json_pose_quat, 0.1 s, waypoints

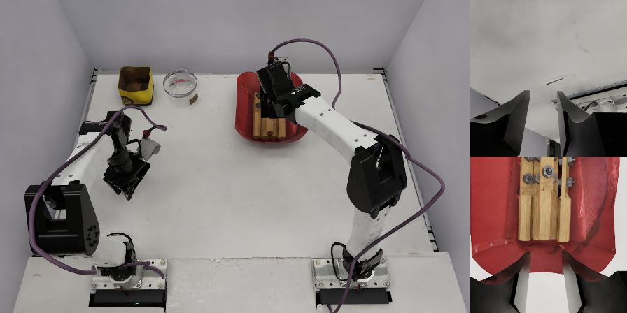R 438 -103 177, 68 -2 -73, 1 -100 3, 37. L 212 330 104, -1 1 -100, -51 -86 0, 35. Camera -164 18 978, 49 0 -87, -1 -100 0
{"right": {"position": [0.438, -0.103, 0.177], "rotation": [0.012, 0.930, 0.010, 0.368], "gripper": 0.037}, "left": {"position": [0.212, 0.330, 0.104], "rotation": [0.001, -0.965, 0.264, 0.006], "gripper": 0.035}}

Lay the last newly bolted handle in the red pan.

{"right": {"position": [0.443, -0.105, 0.196], "rotation": [0.006, 0.920, -0.008, 0.393], "gripper": 0.038}, "left": {"rotation": [0.001, -0.965, 0.264, 0.008]}}
